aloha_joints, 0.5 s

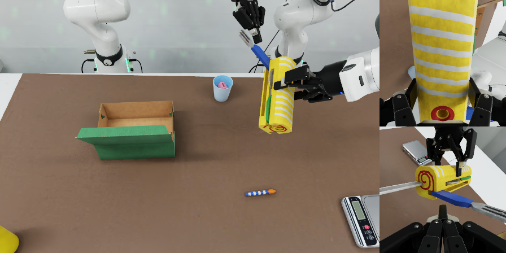R joints 6 -11 48 -112 -32 144 25, 398 142 394, 70 32 -64, 65 -66 38, 0. L joints 18 10 -25 -90 -40 81 -1, 527 207 326, -32 -68 -66, 9 -71 69, 69. Camera 1064 -33 896, -59 -1 -81, -1 100 0
[0.306, 0.173, -0.436, -1.578, -0.707, 1.420, -0.013, 0.78, 0.113, -0.201, 0.846, -1.947, -0.566, 2.507, 0.443, 0.00]

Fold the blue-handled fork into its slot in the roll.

[0.307, 0.173, -0.437, -1.578, -0.707, 1.420, -0.012, 0.33, 0.101, -0.176, 0.860, -1.941, -0.598, 2.531, 0.456, 0.00]
